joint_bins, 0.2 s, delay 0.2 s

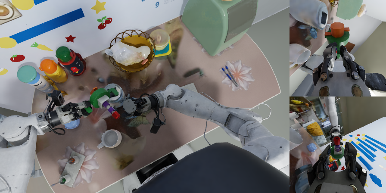R joints -69 -58 49 -81 -119 15 -64, 357 -16 216, 12 91 39, 22 -40 89, 43. L joints 27 -49 -25 -67 -57 11 -71, 455 92 233, -8 -95 -30, 29 -32 90, 8. Camera 213 -20 914, 22 -14 -97, -54 -84 0

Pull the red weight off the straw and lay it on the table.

128 126 127 126 125 128 133 92 128 128 128 128 128 128 128 0
